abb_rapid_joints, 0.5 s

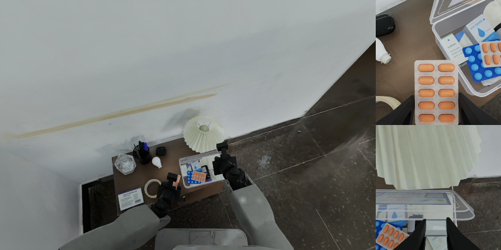R joints 16 -6 18 95 -4 -34 -6, 469 -76 189, 68 15 -71, 23 -97 1, 22. L joints 3 41 -65 -89 50 2 -34, 370 141 94, 69 -15 -71, -26 -97 -4, 48. Torso joints -340. Base. Camera 159 59 1020, 51 1 -86, 1 -100 -1
T_ROB_R: MoveAbsJ [15.7,-5.6,18.0,95.4,-4.1,-34.1,-6.5], vmax, fine, tool0;
T_ROB_R: g_MoveTo 22.0;
T_ROB_L: MoveAbsJ [2.7,41.2,-65.1,-89.4,50.0,2.1,-34.2], vmax, fine, tool0;
T_ROB_L: g_MoveTo 47.6;
Set_torso [-339.9];
Set_base [0.0,0.0,0.0];

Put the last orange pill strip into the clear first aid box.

T_ROB_R: MoveAbsJ [15.7,-5.7,18.3,95.2,-4.0,-34.0,-6.3], vmax, fine, tool0;
T_ROB_R: g_MoveTo 17.5;
T_ROB_L: MoveAbsJ [1.7,31.1,-63.3,-83.8,46.3,-4.0,-40.3], vmax, fine, tool0;
T_ROB_L: g_MoveTo 36.5;
